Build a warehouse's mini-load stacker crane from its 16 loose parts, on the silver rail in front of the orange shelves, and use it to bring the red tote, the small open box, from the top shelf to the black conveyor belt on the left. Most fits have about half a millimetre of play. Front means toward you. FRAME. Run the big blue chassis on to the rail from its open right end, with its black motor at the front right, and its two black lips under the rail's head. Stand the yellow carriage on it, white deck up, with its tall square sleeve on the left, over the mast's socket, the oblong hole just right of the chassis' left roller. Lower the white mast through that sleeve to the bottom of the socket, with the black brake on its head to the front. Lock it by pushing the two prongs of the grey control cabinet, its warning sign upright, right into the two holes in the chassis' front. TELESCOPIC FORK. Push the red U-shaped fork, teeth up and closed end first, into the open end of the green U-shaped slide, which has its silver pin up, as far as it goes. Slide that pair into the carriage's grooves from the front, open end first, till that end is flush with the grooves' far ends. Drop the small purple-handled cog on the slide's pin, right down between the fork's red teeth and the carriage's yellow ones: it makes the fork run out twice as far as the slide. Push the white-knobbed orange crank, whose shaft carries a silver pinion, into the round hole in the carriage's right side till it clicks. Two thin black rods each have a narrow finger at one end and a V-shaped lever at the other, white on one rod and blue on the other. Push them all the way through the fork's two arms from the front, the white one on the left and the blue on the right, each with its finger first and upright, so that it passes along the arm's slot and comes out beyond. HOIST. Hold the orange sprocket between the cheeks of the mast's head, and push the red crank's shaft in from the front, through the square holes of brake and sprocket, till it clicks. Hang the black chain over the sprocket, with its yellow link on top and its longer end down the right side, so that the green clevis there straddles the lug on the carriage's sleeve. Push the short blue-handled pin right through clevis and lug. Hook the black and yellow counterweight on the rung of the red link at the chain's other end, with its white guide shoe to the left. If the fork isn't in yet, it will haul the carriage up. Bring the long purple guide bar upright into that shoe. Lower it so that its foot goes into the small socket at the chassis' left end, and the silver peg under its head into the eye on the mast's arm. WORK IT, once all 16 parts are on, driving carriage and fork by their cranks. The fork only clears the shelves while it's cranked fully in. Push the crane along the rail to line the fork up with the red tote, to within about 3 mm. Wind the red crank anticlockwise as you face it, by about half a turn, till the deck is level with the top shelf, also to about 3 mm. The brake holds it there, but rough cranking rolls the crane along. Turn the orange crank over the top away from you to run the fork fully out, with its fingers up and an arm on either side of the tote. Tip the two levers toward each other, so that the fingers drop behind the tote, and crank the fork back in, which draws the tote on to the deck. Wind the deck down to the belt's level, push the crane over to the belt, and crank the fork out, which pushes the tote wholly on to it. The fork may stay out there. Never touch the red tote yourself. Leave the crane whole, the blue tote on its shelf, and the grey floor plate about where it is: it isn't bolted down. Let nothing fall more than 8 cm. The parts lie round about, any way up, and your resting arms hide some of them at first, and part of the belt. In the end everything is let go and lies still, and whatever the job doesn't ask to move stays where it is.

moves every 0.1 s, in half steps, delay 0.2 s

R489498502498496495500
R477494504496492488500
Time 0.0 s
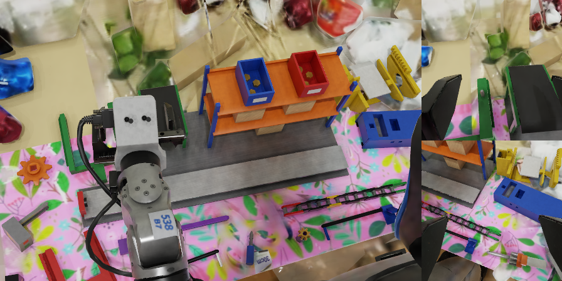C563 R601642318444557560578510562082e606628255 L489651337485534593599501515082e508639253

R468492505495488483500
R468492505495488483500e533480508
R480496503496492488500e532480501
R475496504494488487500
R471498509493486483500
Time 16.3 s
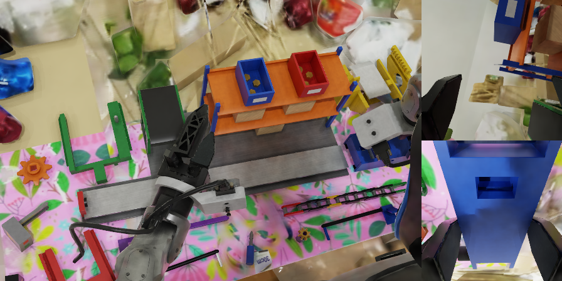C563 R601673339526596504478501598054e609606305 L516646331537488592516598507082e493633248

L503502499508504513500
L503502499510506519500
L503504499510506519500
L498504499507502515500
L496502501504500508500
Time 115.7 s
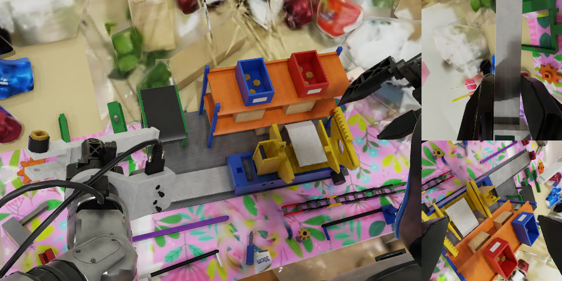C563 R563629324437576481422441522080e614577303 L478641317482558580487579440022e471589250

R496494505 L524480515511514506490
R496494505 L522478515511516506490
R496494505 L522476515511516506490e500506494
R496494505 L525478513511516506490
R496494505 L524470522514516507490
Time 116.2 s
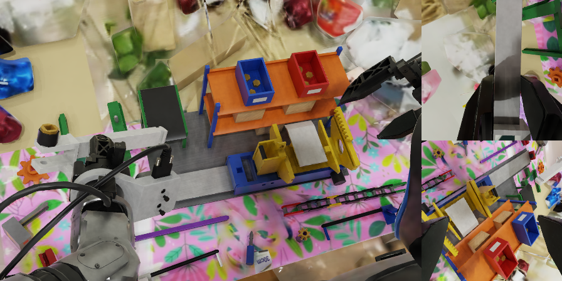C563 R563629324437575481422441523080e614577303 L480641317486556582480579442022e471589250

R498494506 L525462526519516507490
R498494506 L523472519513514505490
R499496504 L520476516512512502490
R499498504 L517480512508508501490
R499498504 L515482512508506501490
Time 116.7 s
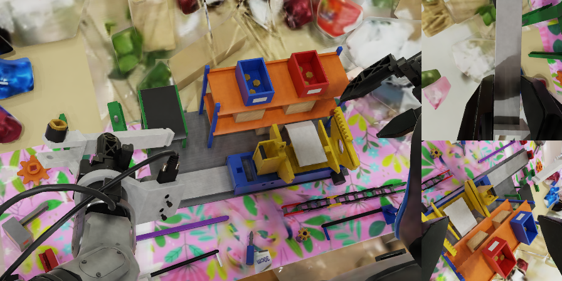C563 R562629325437575481423441523080e614577304 L482639318489553584473580447022e471590249

R499498504 L513482511508506501490
L513480511508506501490
L514482509506504500490
L514480509506504500490
L514480509508504501490
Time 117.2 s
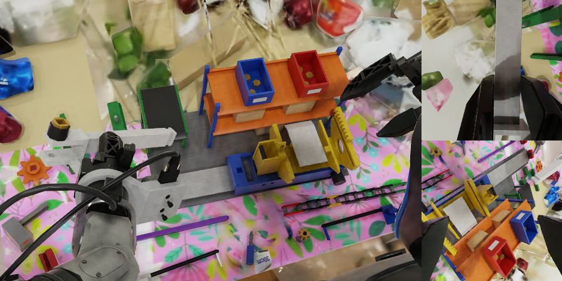C563 R562629325436575482423440523080e614577304 L482639318490552585473580447022e471590249

L515480512509506499490
L513480511509506499490
L515482512507506498490
L513482511509504499490
L511482510508504501490
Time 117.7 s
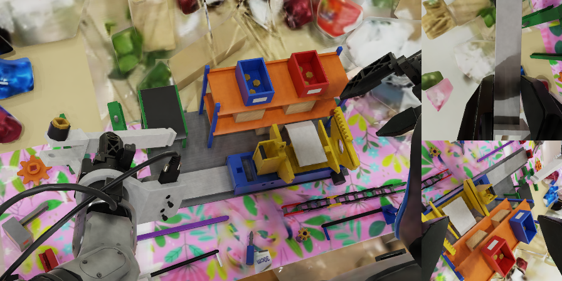C563 R562628325436575482423440523080e614577304 L483639318490552585472580447022e471590249

L511482510506504500490
L514482509506504500490
L514480509507506498490
L513480511509506499490
L515480512509506499490
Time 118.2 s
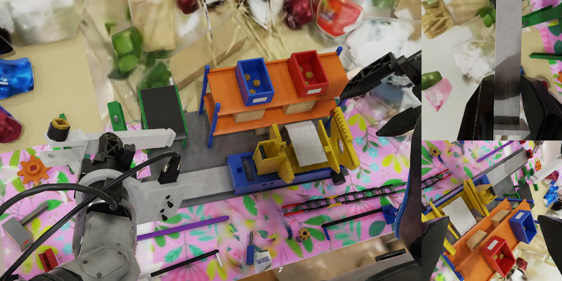C563 R562628325436575482423440523080e614577304 L482640318489553584472580447022e471590249

L513480511509504499490
L513480511508504501490
L513480511509504499490
L516482510507506498490
L516482510507506498490
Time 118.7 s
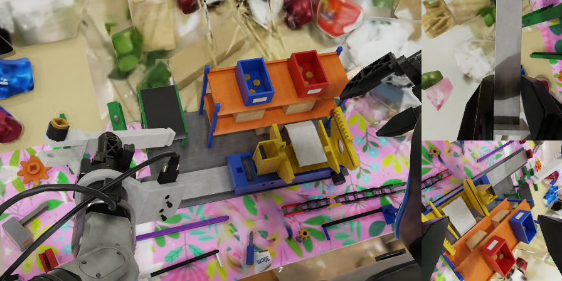C563 R562628325436575482423440523080e614577304 L482639318489552585472580447022e471590249

L516482510507506498490
L513482511506504500490
L513482511506504500490
L522474515511512504490
L532464518516520508490
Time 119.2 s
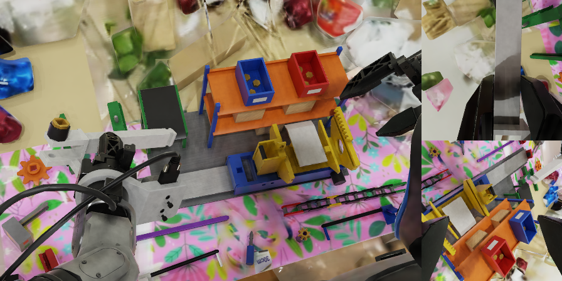C563 R562628325436575482423440523080e614577304 L482640318489553584472580446022e471590249

L541458521519526511490
L538460518518524509490
L541464517519528511490
L544466518521534514490
L541468517519530513490
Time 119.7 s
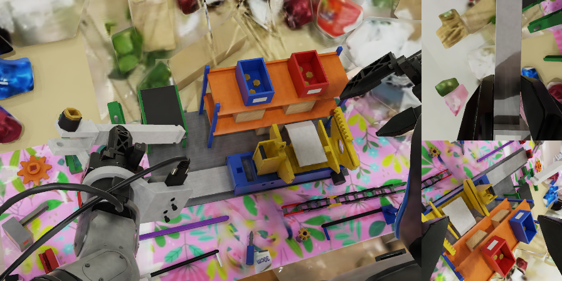C563 R562628325436575482423440523080e614577304 L487636320497547588461581456022e471590249

L541470517518530515490
L544468518520534516490
L541470517519530513490
L542470513519532513490
L546468515521534514490
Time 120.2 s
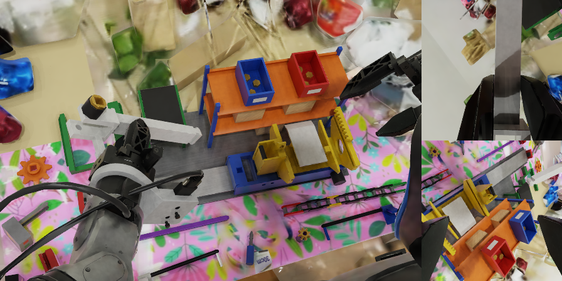C563 R562628325436575482423440523080e614577304 L492634322510540591445578472022e471590249

L542470513519530513490
L542470513519530513490
L545470512521534514490
L540470512517530512490
L541472511517530512490
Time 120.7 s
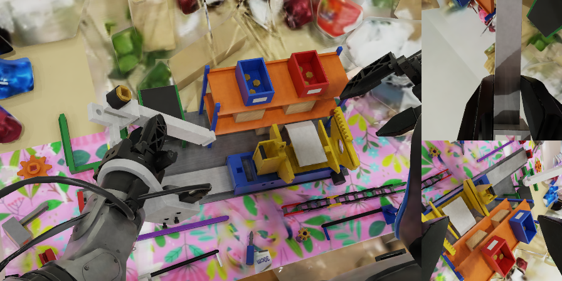C563 R562628325436575482423440523080e614577304 L499632323525534591433574491022e471590250

L545470512519534513490
L539472510519530511490
L539470510519530513490
L543468509521534514490
L539468510519530513490
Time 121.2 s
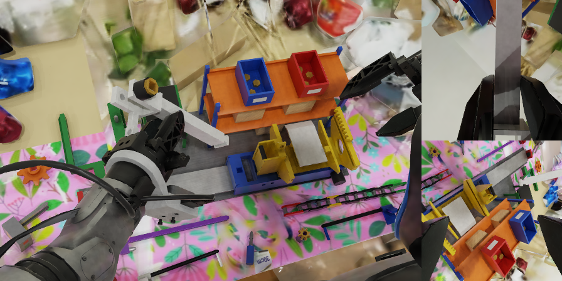C563 R562628325436575482423440523080e614577304 L504631324538531587426567509022e471590252

L540470508519530513490
L543468509521534514490
L540468508519530511490
L537468509519530513490
L542468509521532514490
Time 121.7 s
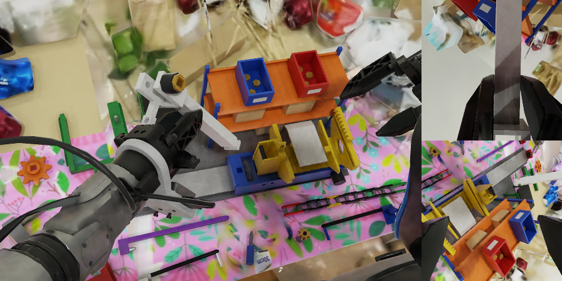C563 R562628325436575482423440523080e614577304 L510629325553529580424557530022e471591255

L538470507517528511490
L538470507517530512490
L542468509520532516490
L538468507519528513490
L537470505519528513490
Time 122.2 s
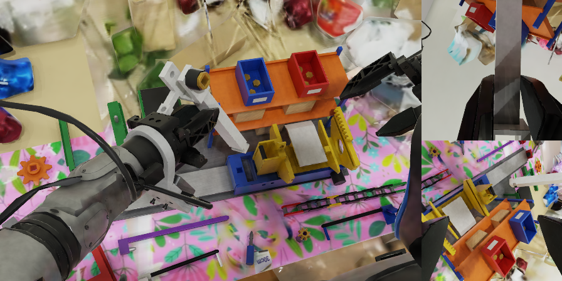C563 R562628325436575482423440523080e614577304 L516627326565530570426546549022e471591258

L540468506521534514490
L536470507517528511490
L534470506517528512490
L538470505520532516490
L537470505519528513490e506504519
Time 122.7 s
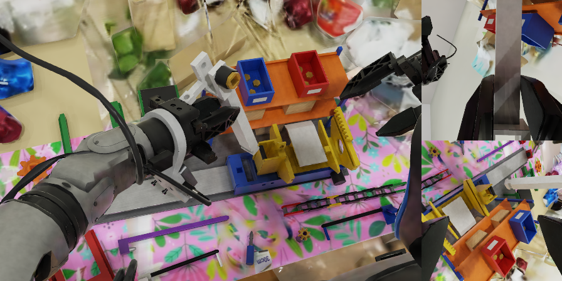C563 R562628325436575482423440523080e614577304 L522626326574533559433535565022e472591263

L535472504519528513490e506504519
L538468505519530513490
L536466507519528513490
L532468505517526512490
L532470505517526512490
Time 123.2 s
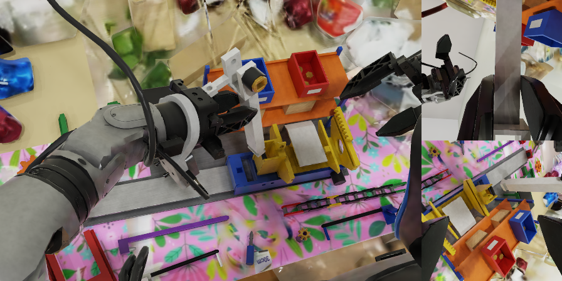C563 R562628325436575482423440523080e614577304 L528626326581539545445523580022e474591267

L535470504517526512490
L526472503516518508490
L525472503515518505490
L527472501514520507490
L529470502516520508490
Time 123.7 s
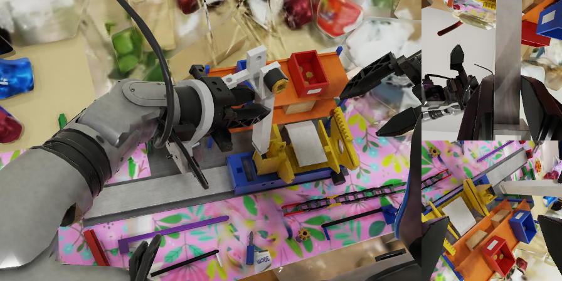C563 R562628325436575482423440523080e614577304 L532625326582544536454515588022e475590272

L526472503514518507490
L526474503513516505490
L525474503513516505490
L523474500513516505490e512474515
L523474500513516505490e512472515
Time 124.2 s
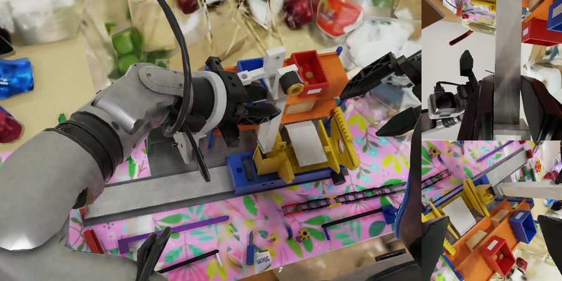C563 R562628325436575482423440523080e614577304 L535625326583549528463508593022e477588275

L524478498511514504490
L524482498509512503490
L523478500512514502490
L523476500511514504490
L521476501510512502490
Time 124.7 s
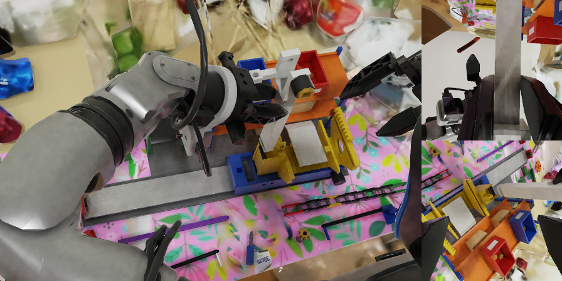C563 R562628325436575482423440523080e614577304 L537625325582553524470503595022e479585277

L519480501511510500490
L515486501509506499490e510482508
L515488501510506497490e510480508
L515486501506504496490
L514482503506504494490
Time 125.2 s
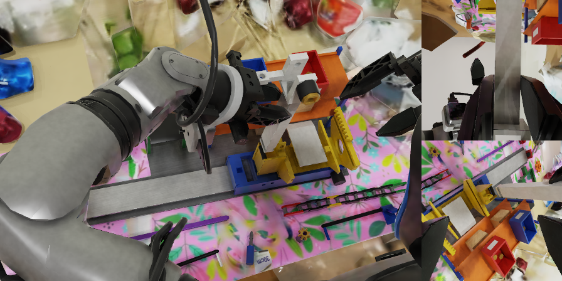C563 R562628325436575482423440523080e614577304 L538625325581555521474500597022e480584278

L516476504508504495490
L518474504508504495490
L516476504508504496490
L516476502508504496490
L516474502508504496490
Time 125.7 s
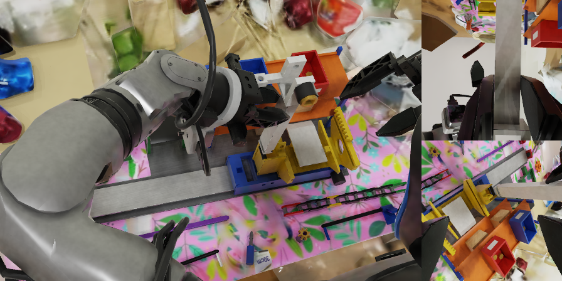C563 R562628325436575482423440523080e614577304 L538626325581555522474501596022e481583279

L516474502508506496490
L516474502508506496490
L516476502506504494490
L516476502508504495490
L516476502508504495490
L516476502506506496490
L516476502506506496490
L516476502506506496490
L516476502508504496490
L516476502508504496490
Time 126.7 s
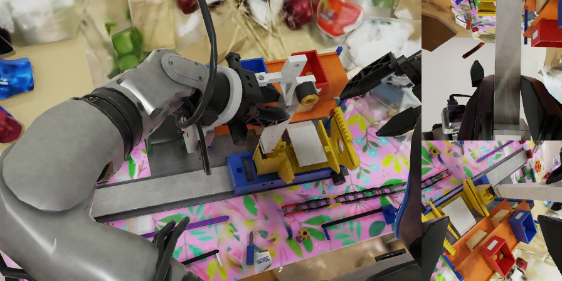C563 R562628325436575482423440523080e614577304 L538626325581555521474501597022e481583279

L516476502508504495490
L516476502508504495490
L516476502508504495490
L517476500506506496490
L517476500506506496490
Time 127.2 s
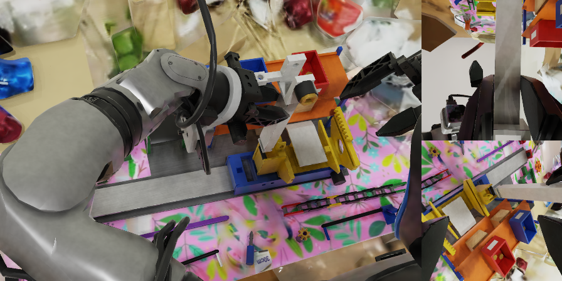C563 R562628325436575482423440523080e614577304 L538626325581555522473501596022e481583279

L515476499506506496490
L516476502508504496490
L516476502508504496490
L516476502508504495490
L516476502508506495490
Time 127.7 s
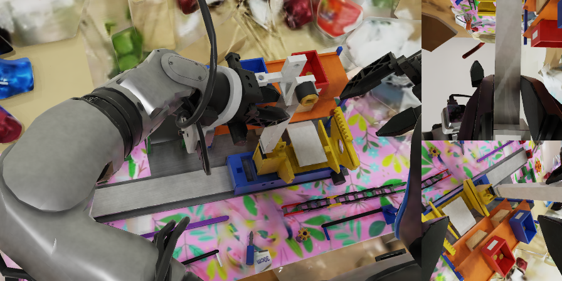C563 R562628325436575482423440523080e614577304 L538626325581555522473501596022e481583279

L516476502508506495490
L517476500506506496490
L517476500506504496490
L515478501506504496490
L516476502508504496490
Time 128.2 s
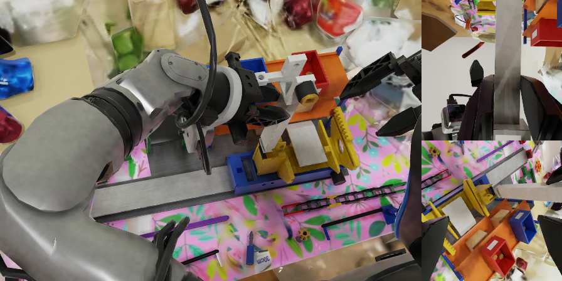C563 R562628325436575482423440523080e614577304 L538626325581555522474501596022e481583279

L516476502508506496490
L517476500508506496490
L516476502508506496490
L516476502508504495490
L516476502508504495490
L516476502508506496490
L517476500508506496490
L517476500508506496490
L516476502508504496490
L515476501508504496490
L515476501508506496490
L515476501508506496490
L517476500508506496490
L516476502508506496490
L516476502508506496490
L516470502508506496490
L516464502508504496490
L519460501507506492490
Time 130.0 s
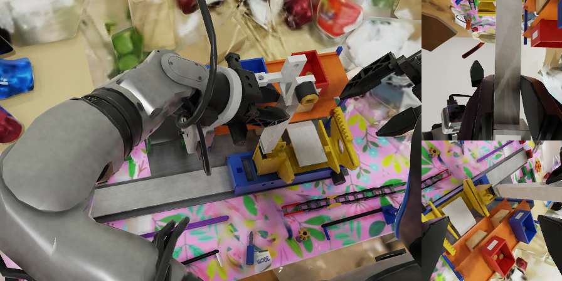C563 R562628325436575482423440523080e614577304 L538626325581555521474501596022e481583279

L522456497507508488490
L522466497508508490490
L521474501509506493490
L518482502508506495490e508488507
L519486501508506495490e508490507
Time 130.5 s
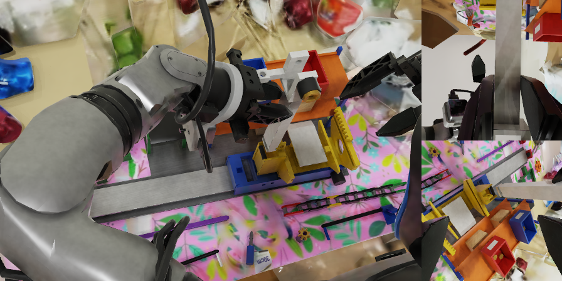C563 R562628325436575482423440523080e614577304 L538624325582553521475502597022e481582279

L515488501506504494490
L514490503506502494490
L516490504506504494490
L516490504508504495490
L516488504508504496490
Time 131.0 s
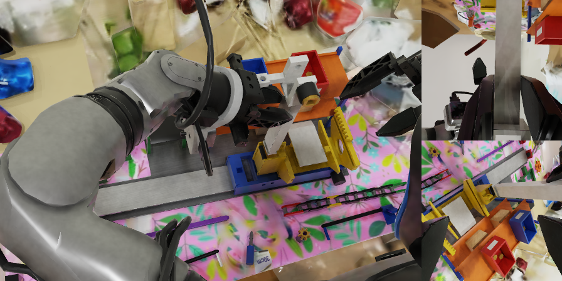C563 R562628325436575482423440523080e614577304 L539626324583553520475502597022e481582280

L514486503508504496490e508488507
L514486503508506496490e510488508
L514484503508504495490
L516482504508504495490
L516478504508504495490
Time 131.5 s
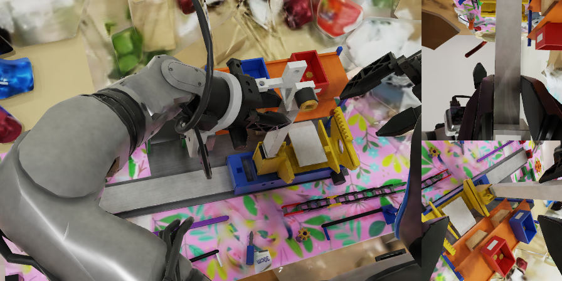C563 R562628325436575482423440523080e614577304 L539628324583553520476502597022e482582281

L516480502506504496490
L516478502506504496490
L516480502506504496490
L516478502506504496490
L516478504506504496490
L516478504506504496490
L516478504506504496490
L514478503506504496490
L516478502506504496490
L514480503506504496490
L512480502506502496490
L512480502506502496490
L512480502506502496490
L514482503506504496490
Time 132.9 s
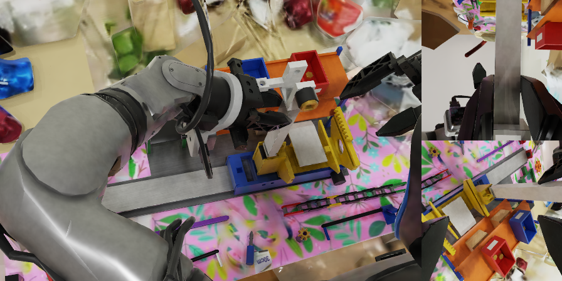C563 R562628325436575482423440523080e614577304 L539628325583552520476501597022e482582281

L512482502506504496490
L510486502505502498490
L508486501
L508486501
L506488500
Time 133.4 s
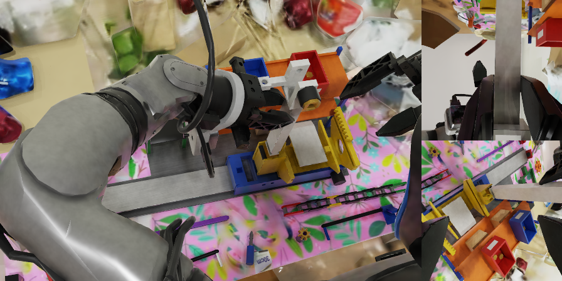C563 R562628325436575482423440523080e614577304 L540627325583552520476500597022e482582281

L506490500
L506490500
L506490502
L506490502
L505488504
L504486506
L504488506
L505492504
L508494503
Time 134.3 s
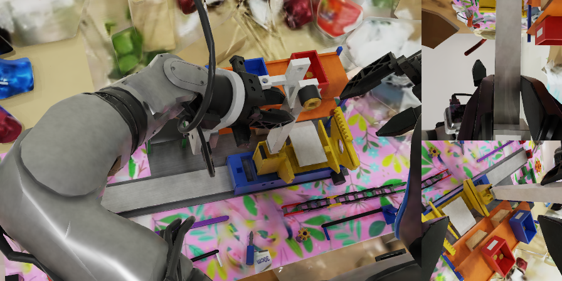C563 R562628325436575482423440523080e614577304 L540627325583552521476500597022e482582281

L508498501
L508496501
L506494502
L506494502
L506494502
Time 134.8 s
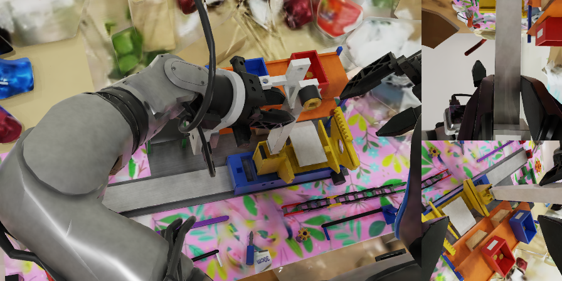C563 R562628325436575482423440523080e614577304 L540627325583552521476500597022e483582281

L506494500
L506492500
L506492500
L506492500
L506492500
L506492500
L506492500
L504494499
L504496499
L502496501e505492504
hold
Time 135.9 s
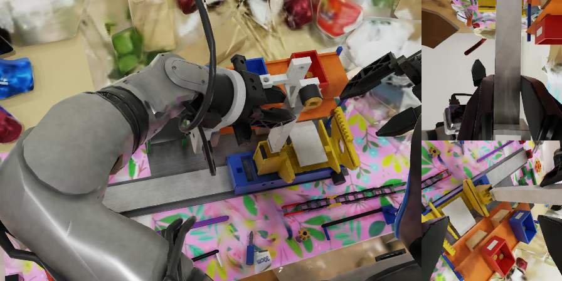C563 R562628325436575482423440523080e614577304 L540627325583551521476499597022e483582281

hold
hold
hold
hold
hold
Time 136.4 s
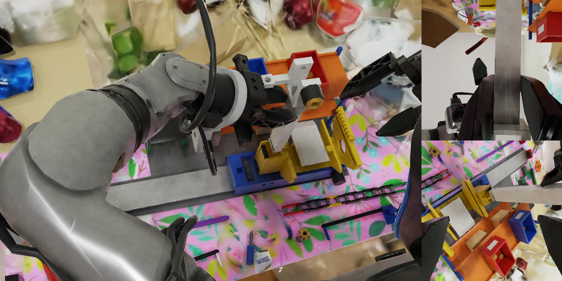C563 R562628325436575482423440523080e614577304 L541627325584551520477499597022e483581282

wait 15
L502500501
L502498501
hold
L502498501498500499490
L502502501
L502506501
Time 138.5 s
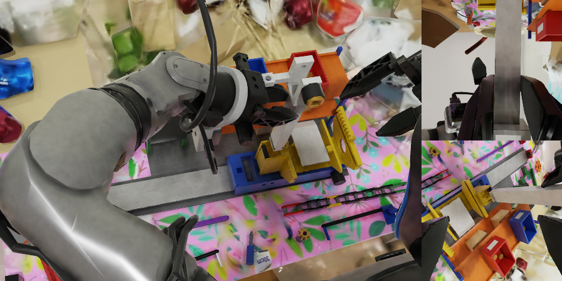C563 R562628325436575482423440523080e614577304 L541626325584551521477499597022e483581282

L501510498
L501512498
L501512498e506498506
L499512497e508496507
L498510499
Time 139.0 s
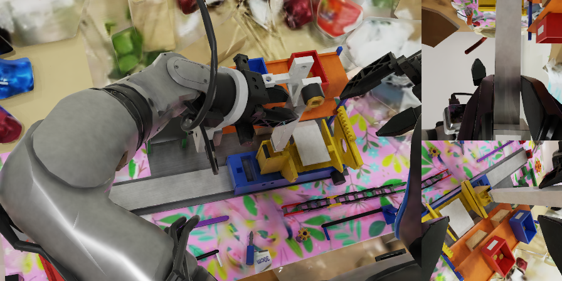C563 R562628325436575482423440523080e614577304 L541627325584551520477499597022e484581283

L497506501
L497506501
L498508499
L498510499
L499510497
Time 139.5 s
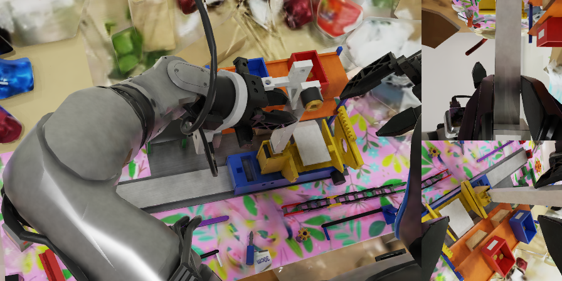C563 R562628325436575482423440523080e614577304 L541628325584550520477499597022e485581284

L498514499
L499520497
L499520497
L499516497
L499512497
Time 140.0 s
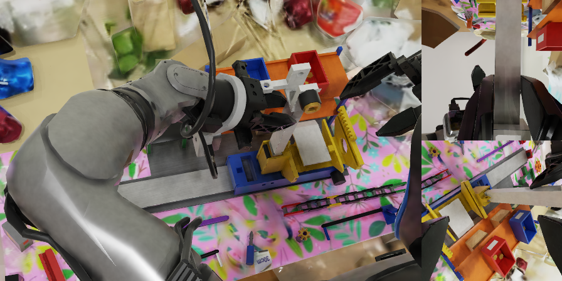C563 R562628325436575482423440523080e614577304 L541631325584550520477500597022e485583284

L499512497
L499512497
L499510497
L499508497
L499506497
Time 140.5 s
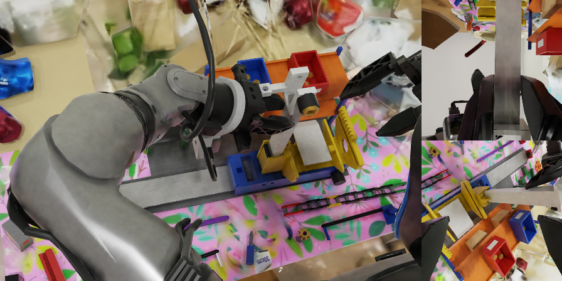C563 R562628325436575482423440523080e614577304 L541632326584550520477500597022e485584284

L499506497
L499506497
L499506497
L499506497
L499506497
L499504497
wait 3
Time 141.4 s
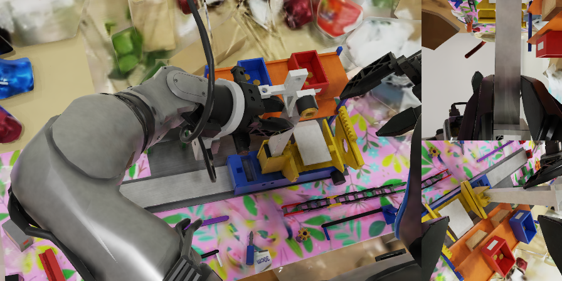C563 R562628325436575482423440523080e614577304 L541633325584551520477500597022e485584284

hold
L499498497
hold
L499496497500498500490
L501504498
L500510500
L500508500
L499510502
L499514502
